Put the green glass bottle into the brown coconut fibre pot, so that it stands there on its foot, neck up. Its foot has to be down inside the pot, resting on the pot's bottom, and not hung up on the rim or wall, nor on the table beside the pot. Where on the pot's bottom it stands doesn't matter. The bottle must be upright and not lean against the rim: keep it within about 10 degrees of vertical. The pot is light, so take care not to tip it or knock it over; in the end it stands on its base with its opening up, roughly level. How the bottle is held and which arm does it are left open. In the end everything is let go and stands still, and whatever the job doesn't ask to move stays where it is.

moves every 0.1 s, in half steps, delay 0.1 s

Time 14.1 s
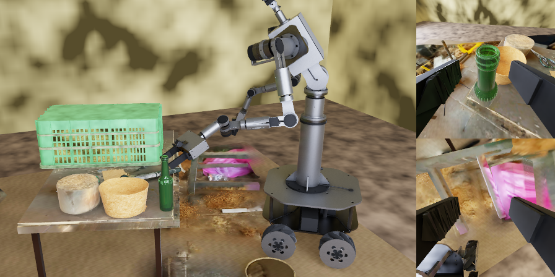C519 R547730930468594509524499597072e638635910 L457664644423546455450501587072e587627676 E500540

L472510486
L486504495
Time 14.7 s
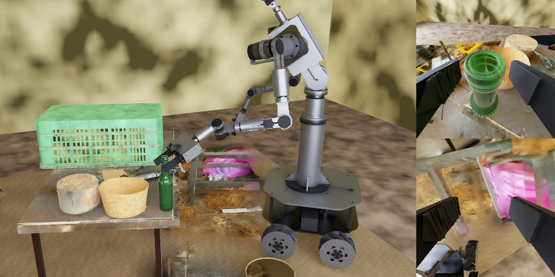C519 R547730930468594509524499597072e638635910 L452666642423545455450501587072e582628675 E500540

L500500500500500500460
L500502500500500500460
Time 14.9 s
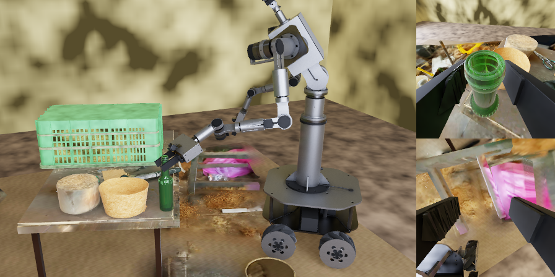C519 R547730930468594509524499597072e638635910 L452666642423545455450501587042e582628675 E500540

L500502500500500500464
L500500500500500500467
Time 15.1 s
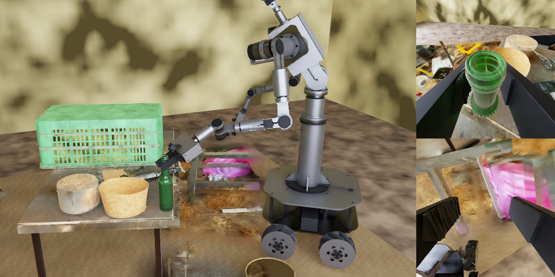C519 R547730930468594509524499597072e638635910 L452666642423545455450501587034e582628675 E500540

L500500500500500500467
L500500500500500500467
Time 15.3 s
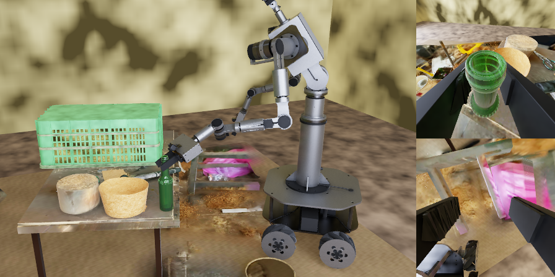C519 R547730930468594509524499597072e638635910 L452666642423545455450501587034e582628675 E500540

L500488500
L500476500
L500446500
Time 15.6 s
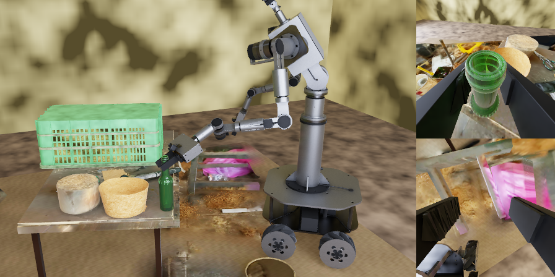C519 R547730930468594509524499597072e638635910 L452665642423546455449500586034e582628674 E500540

L499426502
L490404501
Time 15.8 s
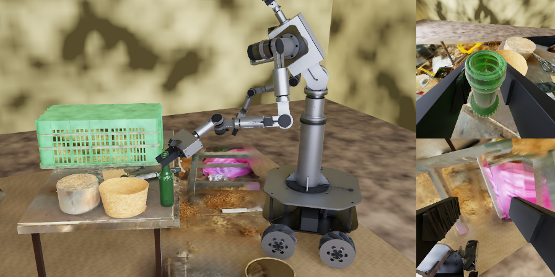C519 R547730930468594509524499597072e638635910 L452659642424547455449500586034e581626671 E500540

L482392502
L454396505500508500490
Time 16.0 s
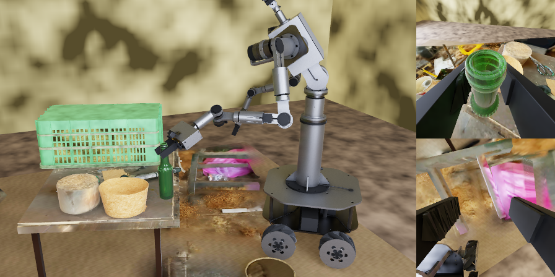C519 R547730930468594509524499597072e638635910 L451649642424547455449500586034e579623666 E500540

L432408507500512500490
L410434504499510502490
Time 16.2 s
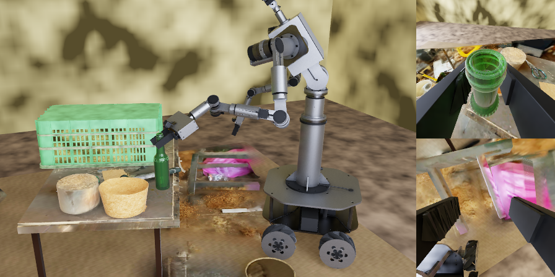C519 R547730930468594509524499597072e638635910 L446640643423548458452500588034e573619660 E500540

L394458506499510502490
L388476507500510502490
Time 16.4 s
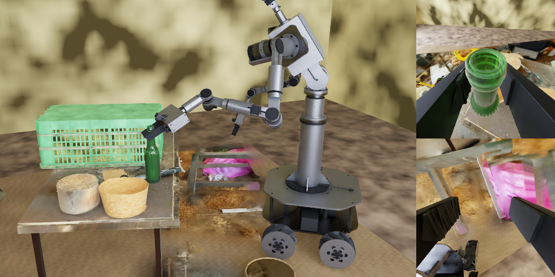C519 R547730930468594509524499597072e638635910 L436634643421547461456500590034e564615656 E500540

L386486506500510502490
L401492506498508500490
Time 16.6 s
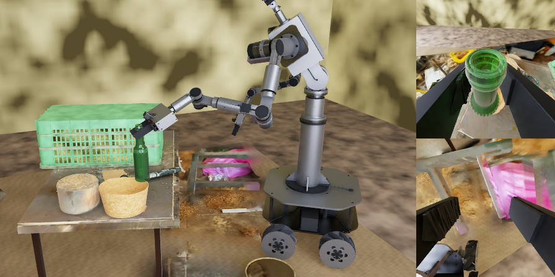C519 R547730930468594509524499597072e638635910 L424633644419547464459500591034e554613655 E500540

L413492507498506500490e426492517
L439494505500504502490e449498517
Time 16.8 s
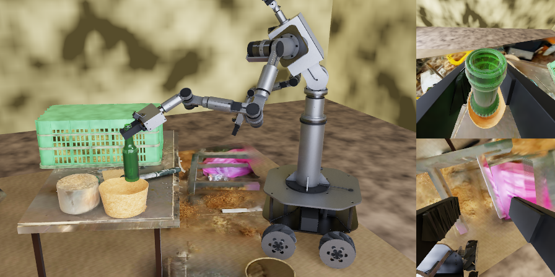C519 R547730930468594509524499597072e638635910 L414633644419547466462501592034e545611656 E500540

L460494504
L482498501
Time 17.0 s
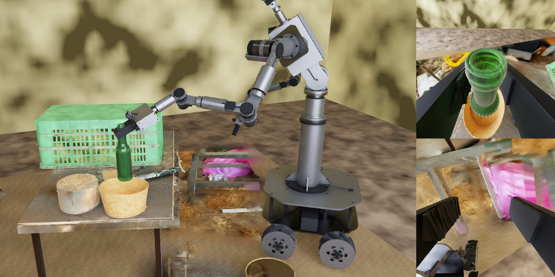C519 R547730930468594509524499597072e638635910 L408633645418547467463500593034e540611658 E500540

L494498501
hold
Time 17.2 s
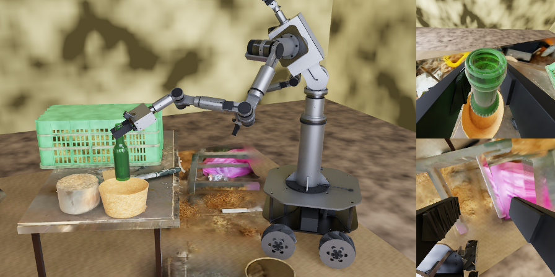C519 R547730930468594509524499597072e638635910 L407633645418547467463500593034e539611658 E500540

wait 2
L499512496
L499524494
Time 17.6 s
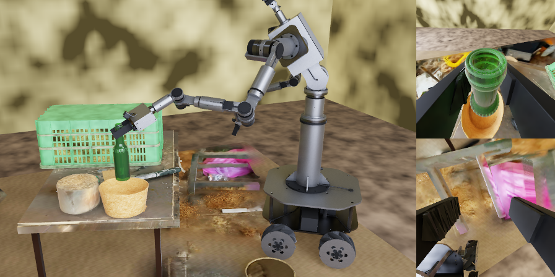C519 R547730930468594509524499597072e638635910 L406633645418546467463500593034e539611659 E500540

L498550492
L498572490
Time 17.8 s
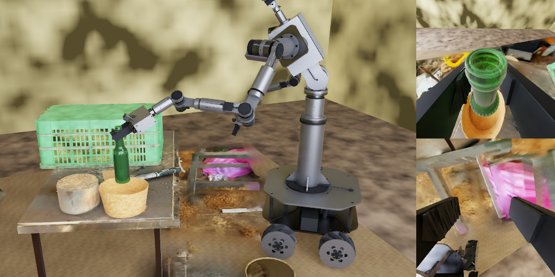C519 R547730930468594509524499597072e638635910 L406636645417546467463501593034e539612660 E500540

L497588488
L498596490
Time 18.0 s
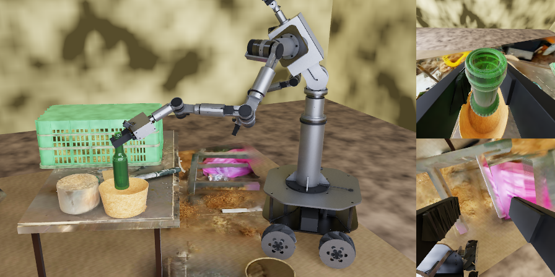C519 R547730930468594509524499597072e638635910 L406644643417546467463501593034e540615662 E500540

L499588494
L499576496
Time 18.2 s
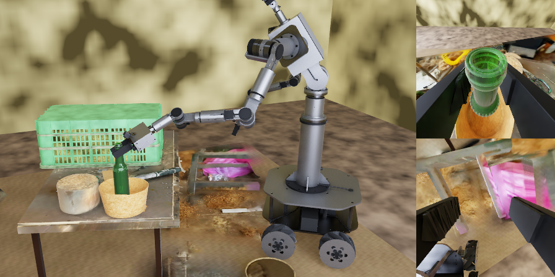C519 R547730930468594509524499597072e638635910 L406654642418546467463501593034e540619666 E500540

L500552498
L500534500
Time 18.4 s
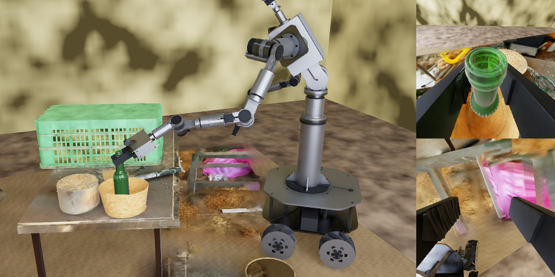C519 R547730930468594509524499597072e638635910 L406661642418546467463501593035e540622670 E500540

L500524500
L500520500
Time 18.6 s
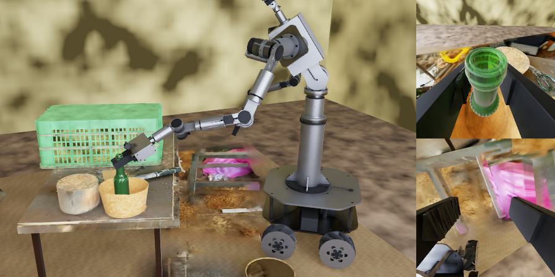C519 R547730930468594509524499597072e638635910 L406665642418546467463501593035e540623671 E500540

L500510500
hold
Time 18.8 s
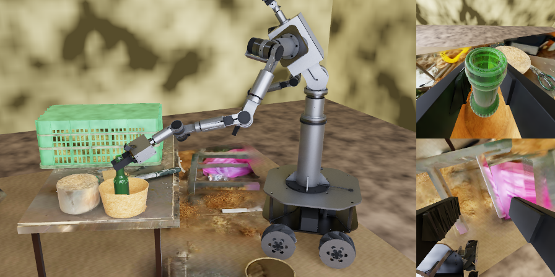C519 R547730930468594509524499597072e638635910 L405665642418546467463501593035e539623672 E500540

hold
hold
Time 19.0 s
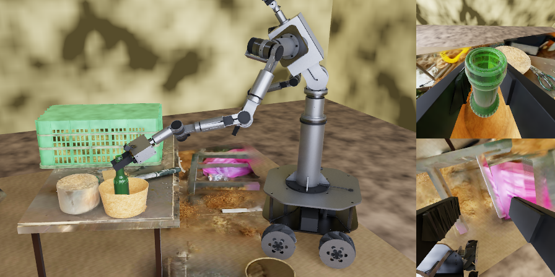C519 R547730930468594509524499597072e638635910 L405665641418546467463501593035e539623672 E500540

L500502500500502500538
L500500500500502500538
L502500500500500500525
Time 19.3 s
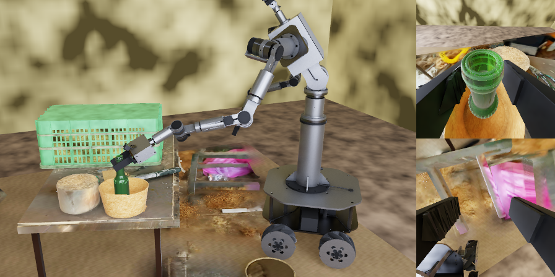C519 R547730930468594509524499597072e638635910 L405665642417545468464500593059e539623672 E500540

hold
hold
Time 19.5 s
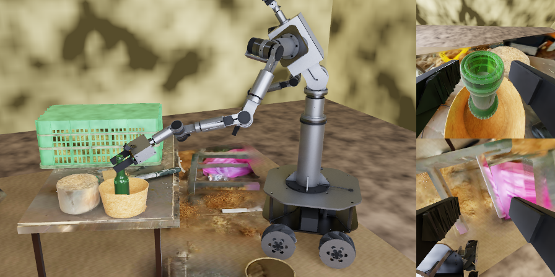C519 R547730930468594509524499597072e638635910 L405665642417545468464500593072e540623672 E500540

hold
L512496505
L525492510
L552486520
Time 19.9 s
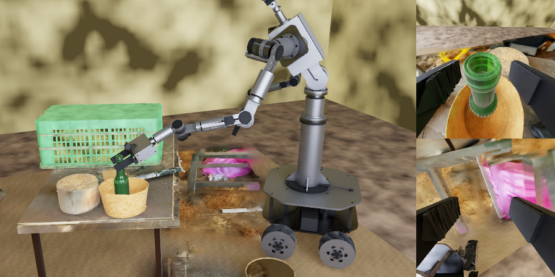C519 R547730930468594509524499597072e638635910 L407664642417545468464500593072e542624672 E500540

L573480529
L582480531
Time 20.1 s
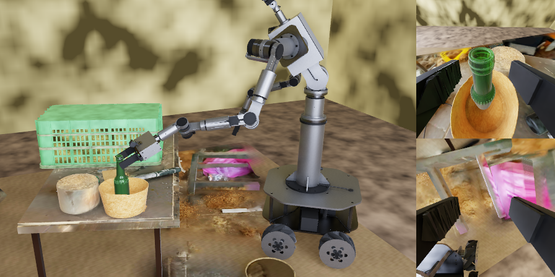C519 R547730931468594509524499597072e638635910 L412662645417545468464500593072e547624670 E500540

L584478530
L561484522
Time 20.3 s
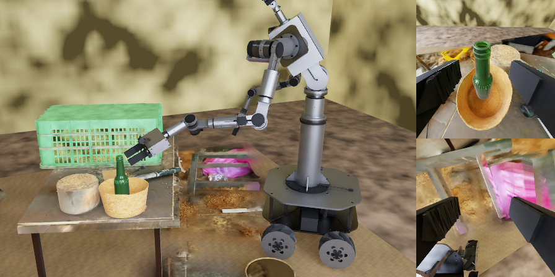C519 R547730931468594509524499597072e638635910 L421659649417545468464500593072e556625669 E500540

L540492512
L520496505
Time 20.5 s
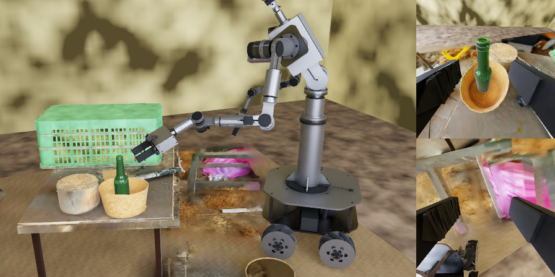C519 R547730930468594509524499597072e638635910 L427658651417545468464500593072e561625668 E500540

L506500500
hold
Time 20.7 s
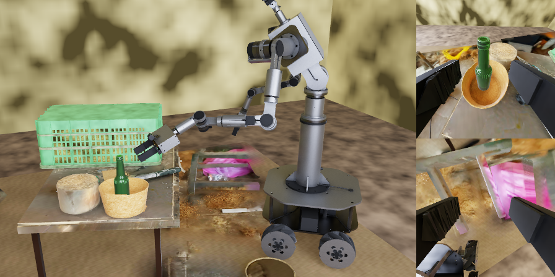C519 R547730930468594509524499597072e638635910 L428658651417546468464500593072e563625668 E500540

hold
hold
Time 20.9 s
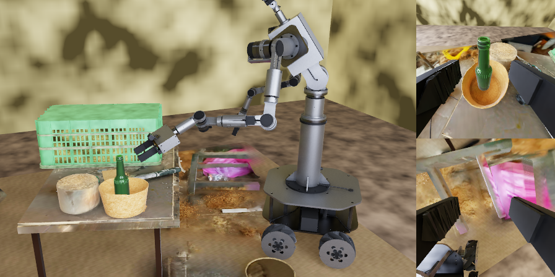C519 R547730930468594509524499597072e638635910 L428658651417546468464500593072e563625668 E500540

hold
hold
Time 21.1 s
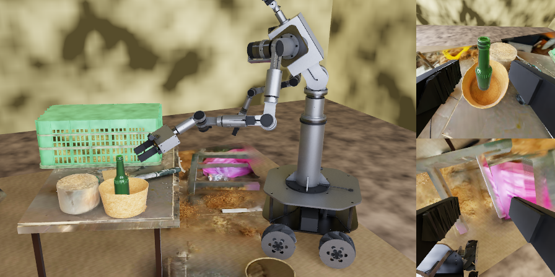C519 R547730930468594509524499597072e638635910 L428658651417546468464500593072e563625668 E500540

hold
hold
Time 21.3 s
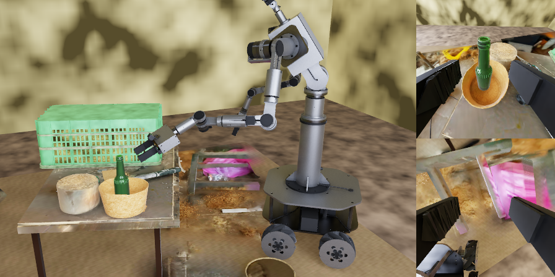C519 R547730930468594509524499597072e638635910 L428658651417546468464500593072e563625668 E500540

hold
hold
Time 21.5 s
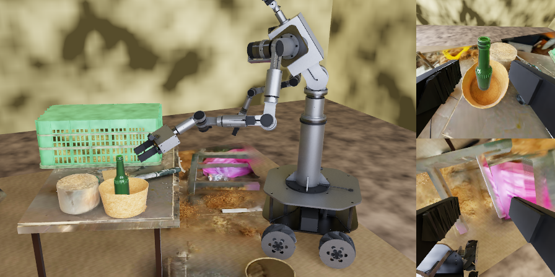C519 R547730930468594509524499597072e638635910 L428658651417546468464500593072e563625668 E500540

hold
hold
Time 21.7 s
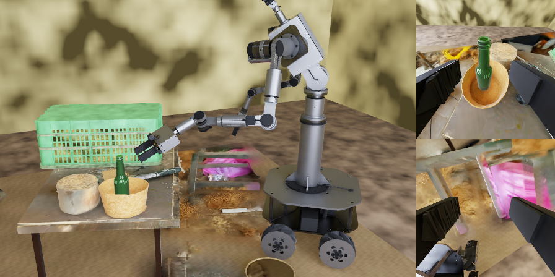C519 R547730930468594509524499597072e638635910 L428658651417546468464500593072e563625668 E500540

hold
hold
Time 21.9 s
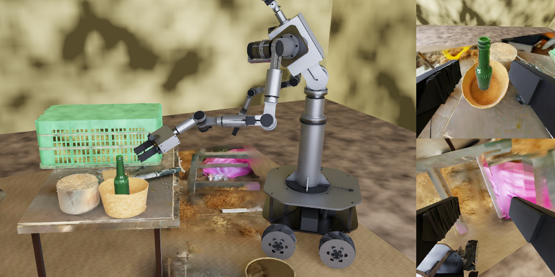C519 R547730930468594509524499597072e638635910 L428658651417546468464500593072e563625668 E500540

done
